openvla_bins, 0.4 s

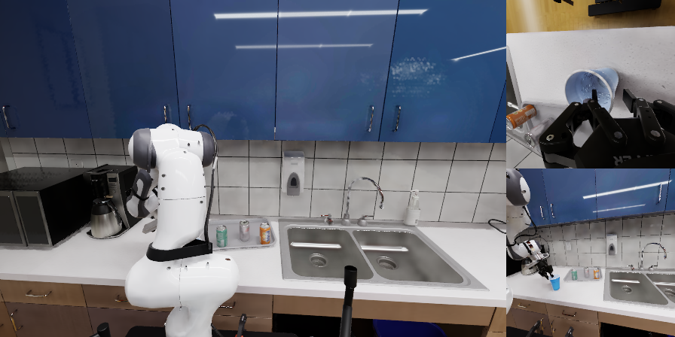R -320 346 1075, 45 87 22, -89 43 14, 45. Camera 736, 0 -96 -27

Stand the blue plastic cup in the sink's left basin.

128 128 128 128 128 128 29
